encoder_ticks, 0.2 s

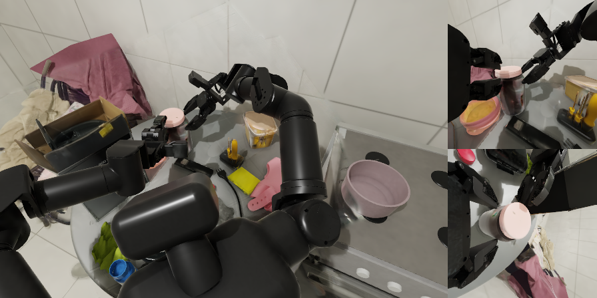R joints 61 -150 -20 -57 -107 -11 59, 643 -205 146, 25 72 -64, 95 -32 0, 82. L joints 79 159 77 -111 18 53 0, 601 -121 201, 78 -52 -34, -29 19 -94, 26. Camera -111 20 808, 60 -33 -73, -50 -87 -1
2738,342,1817,1398,835,1922,2718,82,2950,3854,2927,785,2253,2655,2048,26

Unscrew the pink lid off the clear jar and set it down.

2739,342,1817,1399,835,1922,2718,82,2944,3842,2915,792,2242,2619,2038,26
